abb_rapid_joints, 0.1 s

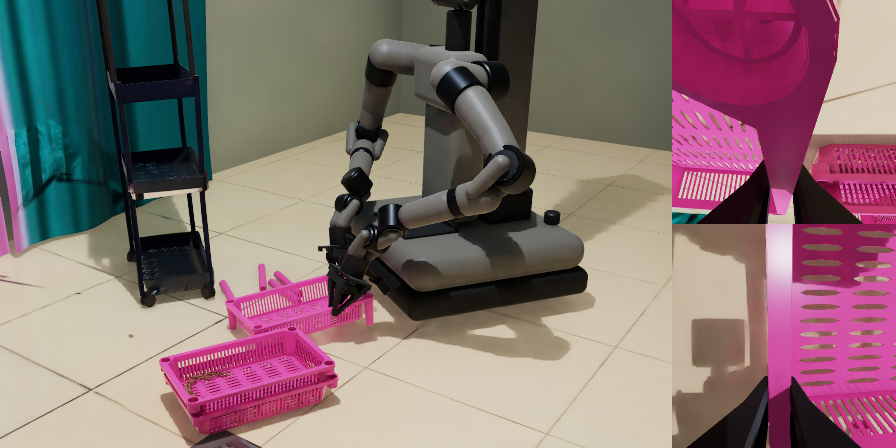R joints -6 36 -63 -119 -41 47 -52, 286 25 80, 5 34 -94, 99 12 10, 12. L joints -6 62 -48 -121 -100 -15 -51, 367 177 84, 47 6 -88, -13 99 0, 13. Camera 938 1688 881, -33 -88 -34, -93 36 0
T_ROB_R: MoveAbsJ [-6.1,36.2,-62.6,-118.8,-41.5,46.8,-51.7], vmax, fine, tool0;
T_ROB_R: g_MoveTo 11.7;
T_ROB_L: MoveAbsJ [-6.1,62.0,-48.2,-120.6,-100.3,-14.9,-51.2], vmax, fine, tool0;
T_ROB_L: g_MoveTo 13.1;

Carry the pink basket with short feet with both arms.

T_ROB_R: MoveAbsJ [-5.6,35.8,-62.5,-117.1,-40.8,45.6,-52.4], vmax, fine, tool0;
T_ROB_R: g_MoveTo 0.0;
T_ROB_L: MoveAbsJ [-5.3,61.0,-48.5,-118.9,-101.0,-15.4,-50.6], vmax, fine, tool0;
T_ROB_L: g_MoveTo 0.0;
